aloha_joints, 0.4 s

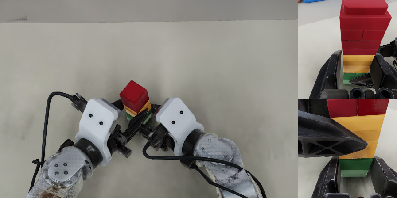R joints -24 -13 20 7 7 16 33, 327 18 19, 52 77 -37, 83 -56 0, 32. L joints -11 13 -13 -22 -12 37 -13, 327 28 62, 79 -55 -27, -55 -83 8, 32. Camera 84 -8 685, 38 2 -92, 6 -100 0
[-0.191, 0.233, -0.229, -0.382, -0.217, 0.642, -0.232, 0.39, -0.413, -0.230, 0.349, 0.122, 0.118, 0.277, 0.579, 0.39]

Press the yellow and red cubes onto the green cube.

[-0.204, 0.251, -0.268, -0.399, -0.179, 0.774, -0.189, 0.19, -0.400, -0.234, 0.363, 0.134, 0.111, 0.299, 0.577, 0.19]
